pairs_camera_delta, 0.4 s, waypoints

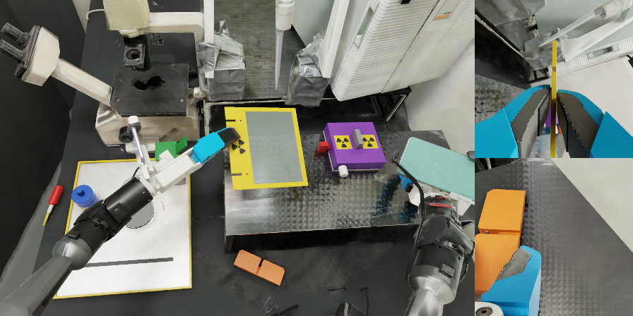R 435 42 796, 36 -29 89, 87 44 -21, 41. L -9 -52 729, 74 -54 40, 28 -30 -91, 5. Camera 856, 6 -51 -86

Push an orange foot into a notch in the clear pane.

R: position x=-4 y=-3 z=-13 rotation rx=-0.5 ry=-0.8 rz=+0.4 grip=-41 | L: position x=+1 y=-8 z=-11 rotation rx=+1.0 ry=+1.4 rz=-0.9 grip=-5
